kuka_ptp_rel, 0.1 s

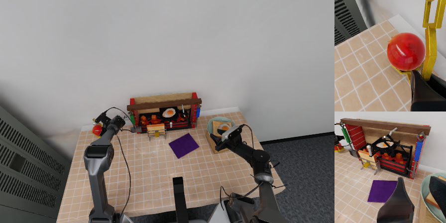R joints -25 54 -31 79 52 -95, 281 -244 265, 82 46 -33, 48 -87 -1, 42. L joints -6 125 -93 52 54 -93, 500 384 97, 36 60 -71, 84 -54 -3, 7. Camera -121 14 939, 65 -4 -76, -10 -99 -3

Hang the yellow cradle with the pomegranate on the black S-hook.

R: GRIP(41.6)
L: PTP_REL {A1 0.02, A2 0.02, A3 -0.07, A4 0.02, A5 0.02, A6 0.01}
L: GRIP(0.0)
